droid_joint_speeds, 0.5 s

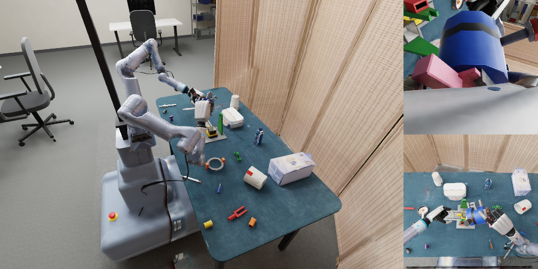R joints 43 -92 3 -68 -109 109 -22, 372 -75 314, 46 79 -40, -3 46 89, 85, tips -14 89 129, -23 160 134, -28 82 82, -48 88 81, -64 89 70. L joints -49 -58 -7 -112 64 41 -38, 367 95 218, -32 -88 -34, 94 -28 -18, 24, tips -17 107 106, -2 128 134, 8 89 66, 27 85 67, 45 85 61. Camera 66 -923 873, 24 73 -65, 95 -32 -1

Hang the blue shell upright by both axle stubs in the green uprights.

[-0.06, -0.13, 0.32, 0.07, 0.17, -0.01, 0.22, 0.62, 0.000, 0.000, 0.000, 0.000, 0.000, 0.000, 0.000, 0.000, 0.000, 0.000, 0.000, 0.000, 0.000, 0.000, 0.000, -0.10, -0.07, -0.12, 0.03, -0.28, -0.10, -0.23, 0.76, 0.000, 0.000, 0.000, 0.000, 0.000, 0.000, 0.000, 0.000, 0.000, 0.000, 0.000, 0.000, 0.000, 0.000, 0.000]
